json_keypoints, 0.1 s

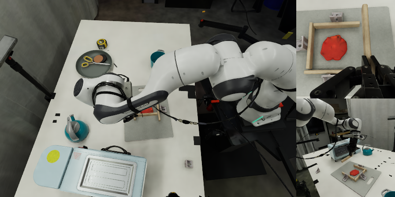R 624 -2 137, -53 -1 -85, 0 100 -1, 10. Camera 585 343 930, -4 -48 -88, -100 8 0
{"arm": {"points": [687.5, -0.8, 238.8, 624.0, -17.0, 137.1, 623.9, 12.8, 136.8]}}

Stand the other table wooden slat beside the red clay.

{"arm": {"points": [694.2, 7.2, 178.1, 628.1, -4.0, 78.0, 627.8, 16.4, 78.0]}}
